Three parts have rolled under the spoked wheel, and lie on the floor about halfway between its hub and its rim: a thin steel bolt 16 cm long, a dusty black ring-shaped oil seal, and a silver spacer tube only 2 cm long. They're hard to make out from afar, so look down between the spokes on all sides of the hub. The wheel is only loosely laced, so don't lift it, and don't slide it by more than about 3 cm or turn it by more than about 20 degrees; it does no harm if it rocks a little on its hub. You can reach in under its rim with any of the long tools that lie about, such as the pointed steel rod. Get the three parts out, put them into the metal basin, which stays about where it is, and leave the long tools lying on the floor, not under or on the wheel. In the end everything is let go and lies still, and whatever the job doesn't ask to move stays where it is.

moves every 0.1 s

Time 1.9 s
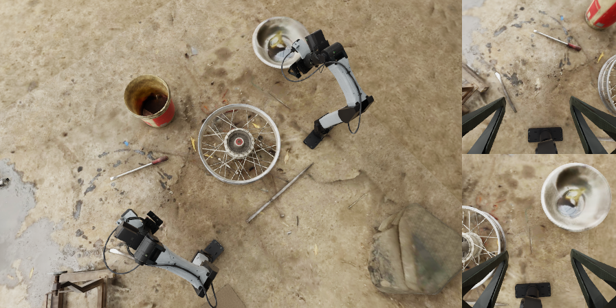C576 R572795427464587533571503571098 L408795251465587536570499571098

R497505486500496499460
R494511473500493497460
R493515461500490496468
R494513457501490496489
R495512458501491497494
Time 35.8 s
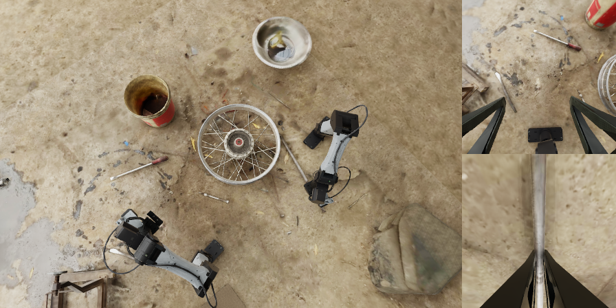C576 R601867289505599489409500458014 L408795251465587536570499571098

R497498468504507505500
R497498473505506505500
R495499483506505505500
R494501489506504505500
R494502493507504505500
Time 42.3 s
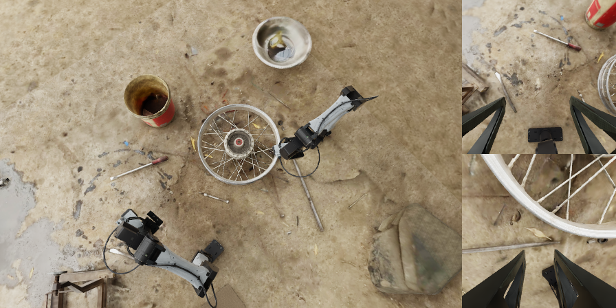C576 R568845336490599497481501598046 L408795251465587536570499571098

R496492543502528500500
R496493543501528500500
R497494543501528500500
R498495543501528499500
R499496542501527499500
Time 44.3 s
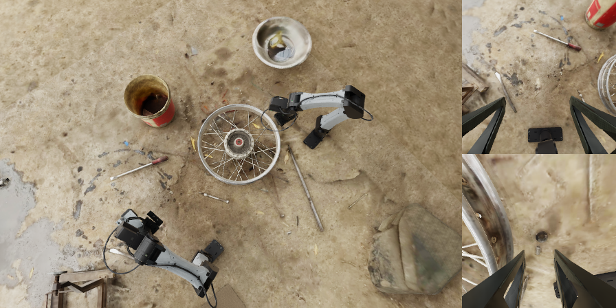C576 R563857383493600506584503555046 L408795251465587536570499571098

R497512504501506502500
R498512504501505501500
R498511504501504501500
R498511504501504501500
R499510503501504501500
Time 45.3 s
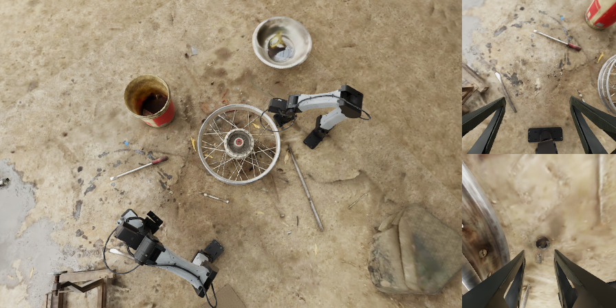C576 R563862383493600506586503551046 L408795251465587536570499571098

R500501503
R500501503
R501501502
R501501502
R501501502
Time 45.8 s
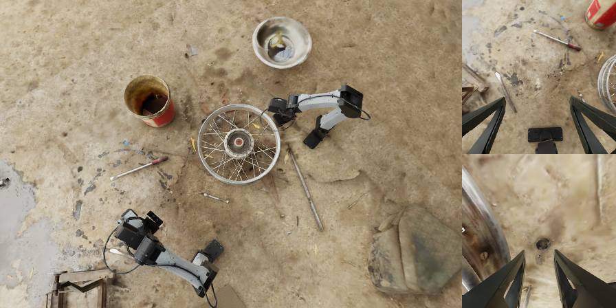C576 R562862384493600506587503550046 L408795251465587536570499571098

hold
hold
hold
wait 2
R502502501500500502500
R504504502500501503500
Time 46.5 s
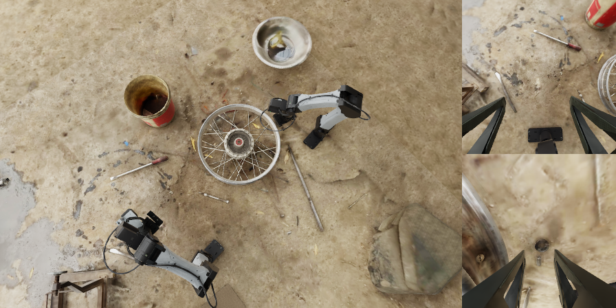C576 R563863384493600507587502549046 L408795251465587536570499571098

R505503502500501503500
R500501502501500505500
R497501501501500505500
R497502501501499505500
R496503501501499504500
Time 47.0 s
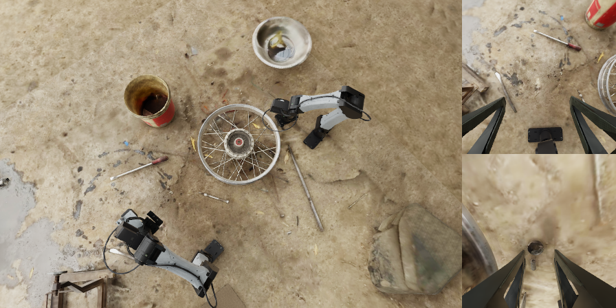C576 R566866385492599507588503547046 L408795251465587536570499571098

R495504501500499504500
R495503501500499503500
R495504501
R496506500
R497507499
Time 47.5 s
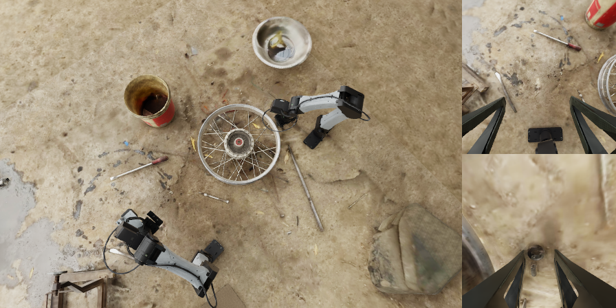C576 R565868385491599508588505547046 L408795251465587536570499571098

R497507499
R500500500500500500500
hold
R500499500
R499498500
R499497500
R499497500
R499497500500500501460
R499497500500500501460
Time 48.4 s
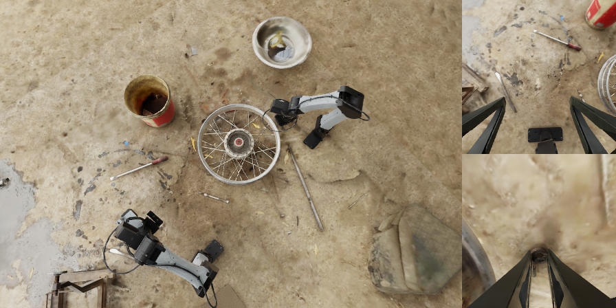C576 R565868385491599508588505547025 L408795251465587536570499571098

R499497499500500501475
R499497499500500501476
R499497500500500501476
R499498499500500500476
R499487499
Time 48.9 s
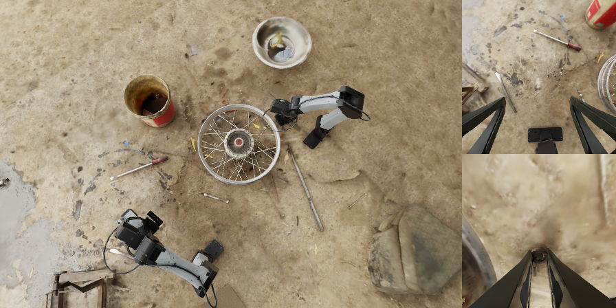C576 R565868385491599508588505547025 L408795251465587536570499571098

R499477499
R498478500
R499486500
R503496499
R502499499
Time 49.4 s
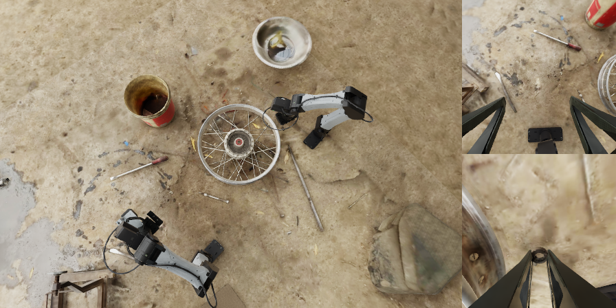C576 R565862385490599508588505547025 L408795251465587536570499571098

hold
R498499500
R497499501
hold
hold
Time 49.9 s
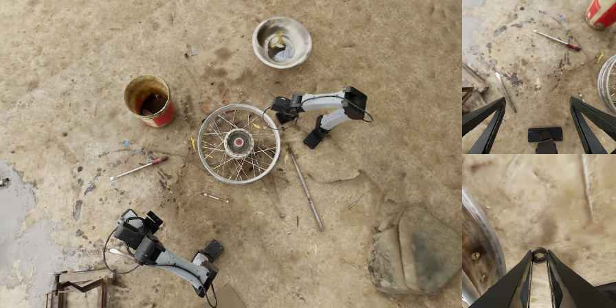C576 R565862385490599508588505546025 L408795251465587536570499571098

hold
hold
hold
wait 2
R500486503
R499472506501500501490
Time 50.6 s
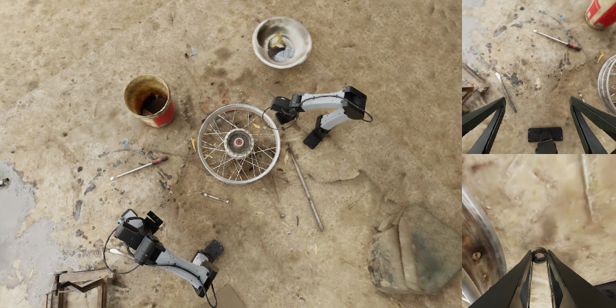C576 R564860385491599508589505546025 L408795251465587536570499571098

R499465515
R503465522502500501490
R508474530502500498490
R509482534502498497490
R507486537502497498490
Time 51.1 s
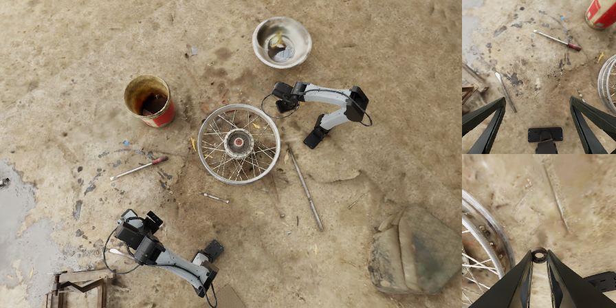C576 R563848397488599512591506542025 L408795251465587536570499571098

R505490538502496498490
R503490538502496498490
R501489538502496499490
R500488539502496499490
R500489539501496500490
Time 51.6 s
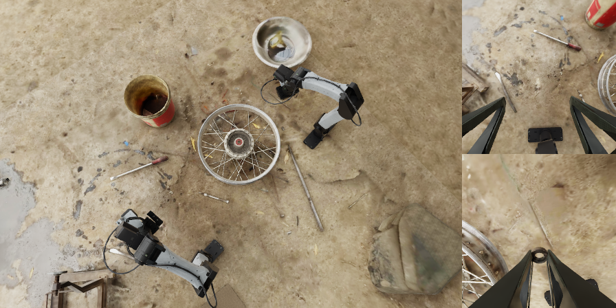C576 R564843415489598515591504541025 L408795251465587536570499571098

R500489538501496500490
R499489537501496500490
R498489536501496500490
R498489537501496501490
R499490537500497501490
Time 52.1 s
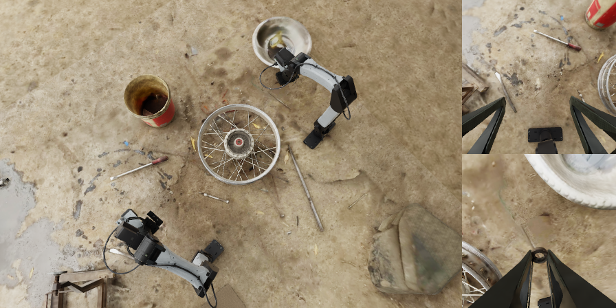C576 R564838432490598519592502540025 L408795251465587536570499571098

R499490537500497501490
R497491537500497501490
R497491536500497501490
R497494536
R498496537500498501490
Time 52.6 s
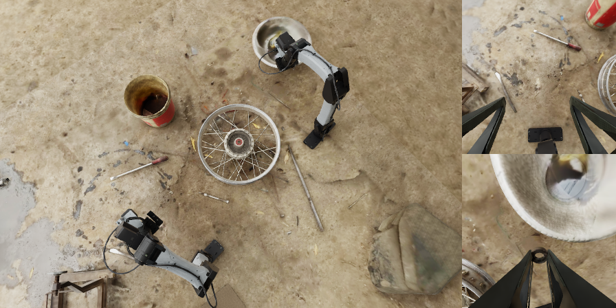C576 R563834450490597522592501539025 L408795251465587536570499571098

R498499537
R498501537500498502490
R497503538
R497505538500498502490
R496512537
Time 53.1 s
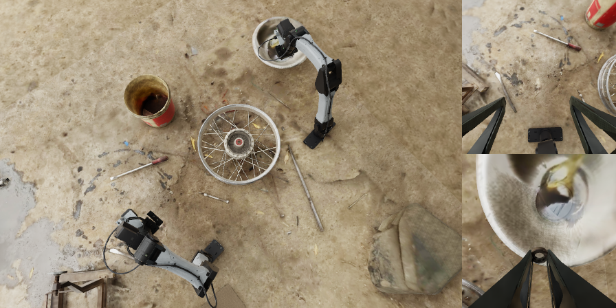C576 R563834467491596525592499538025 L408795251465587536570499571098

R496518535500498502490
R497524533
R496526533501499503490
R494526536502499504490
R493526538503499504490
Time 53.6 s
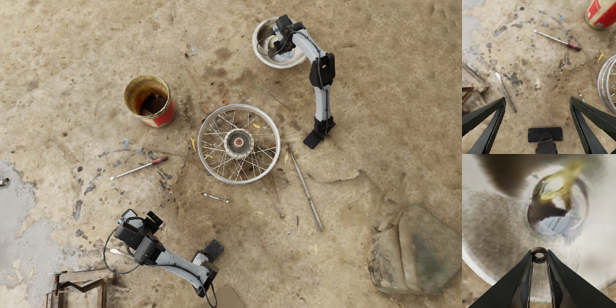C576 R564844479492597524593499537025 L408795251465587536570499571098

R492526539504499504490
R493525537504499504490
R494518526503498504490
R495517521503498504490
R495517517503498504490
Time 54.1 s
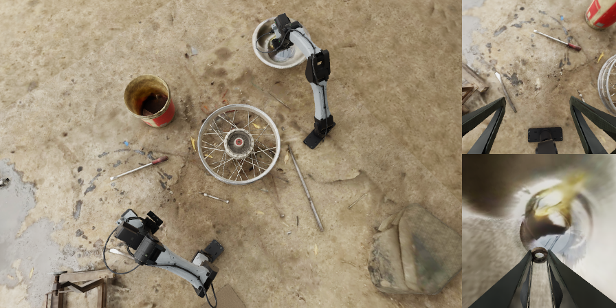C576 R564853489491596526593498537025 L408795251465587536570499571098

R494518516503499504490
R494518514502499504490
R495517510502499503490
R496516507501499503490
R497516505501499503490
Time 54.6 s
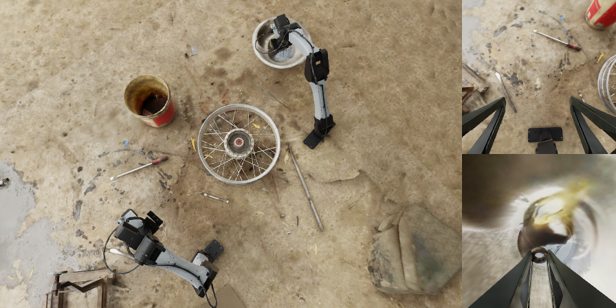C576 R563857493490595529593498537025 L408795251465587536570499571098

R498518503
R498520501
R498519502
R498518502
R499516501
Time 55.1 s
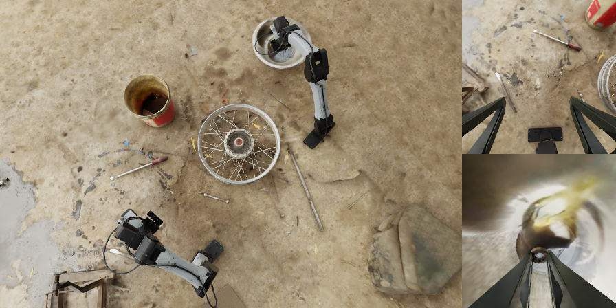C576 R562860494490595530593498537025 L408795251465587536570499571098

R499514500
R499512500
R499511500
R499511500
R500510499
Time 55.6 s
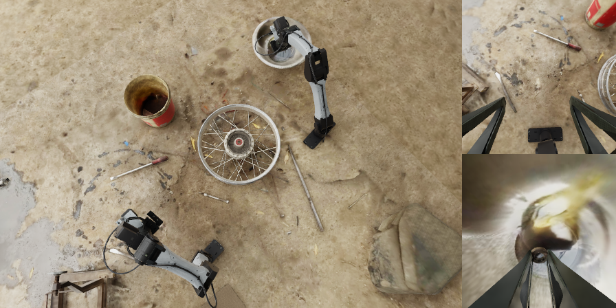C576 R562862494489595529593499537025 L408795251465587536570499571098

R499507499
R499502499
hold
hold
hold
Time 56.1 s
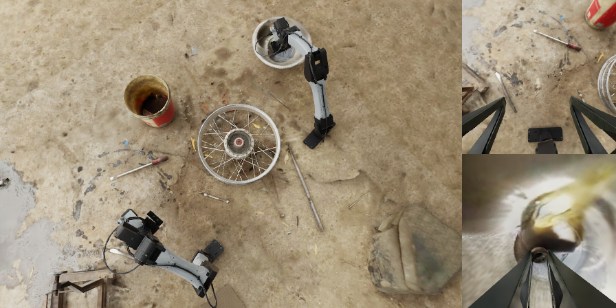C576 R562863494488595529593501537025 L408795251465587536570499571098

hold
R500499500500500500516
R500499500500500500516
R500499500500500500515
hold
hold
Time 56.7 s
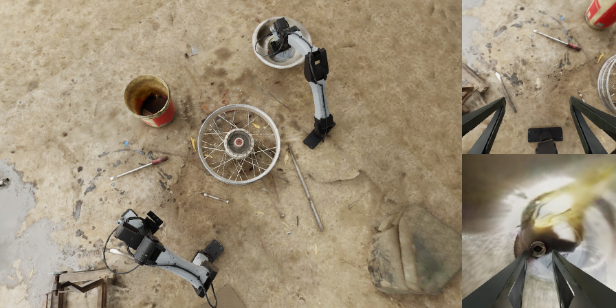C576 R562863494488595528593501537040 L408795251465587536570499571098

hold
R500485497
R500471495
R501460486499499500500
R500450480
R500447471500498501500
R500447466
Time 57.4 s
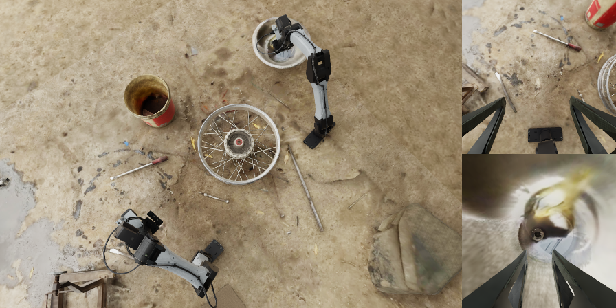C576 R564854489488596527593501538040 L408795251465587536570499571098

R500454461499498500500
R498460458498498500500
R498463457497499500500
R499464457497499500500
R500467455
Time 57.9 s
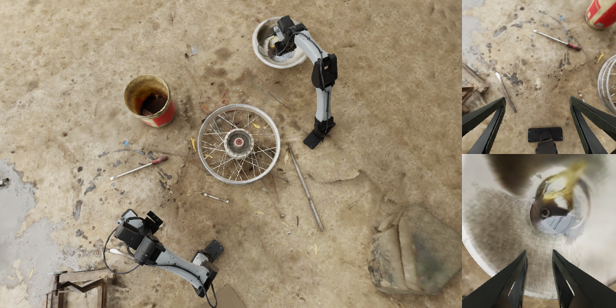C576 R564841475488596524591501540040 L408795251465587536570499571098

R501472453498500500500
R501479450497500500500
R501485450
R501490450498500500500
R501491451
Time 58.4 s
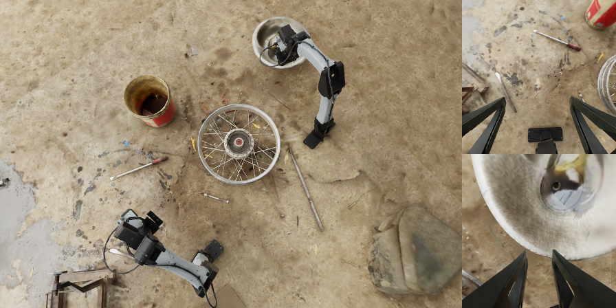C576 R565837456489598519591502542040 L408795251465587536570499571098

R500492455500500501500
R500494456
R499496457500501502500
R499498458
R499500459501501502500
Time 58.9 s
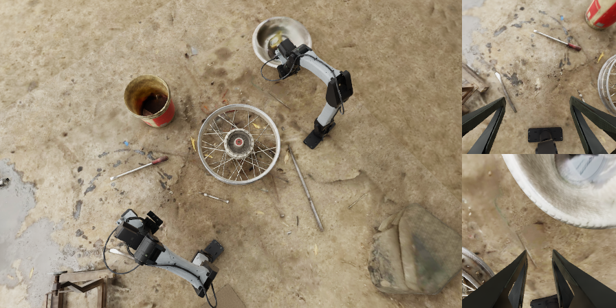C576 R565839437489598515590503544040 L408795251465587536570499571098

R500501458501501502500
R500501458501501502500
R500501459501501502500
R500502460500501501500
R501503459
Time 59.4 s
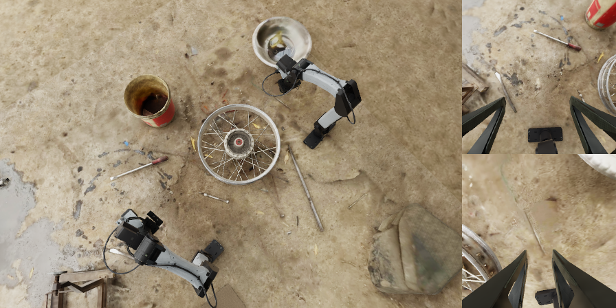C576 R565842419488599512588505547040 L408795251465587536570499571098

R501504459500502501500
R503504458
R503503460500503501500
R503504461500503500500
R504505461500504500500
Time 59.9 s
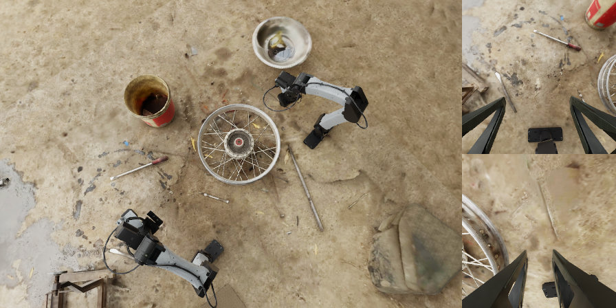C576 R565845401487599509587507549040 L408795251465587536570499571098

R505506459500504500500
R506506460501504500500
R505505461501504500500
R505509463501505500500
R505511466500505500500
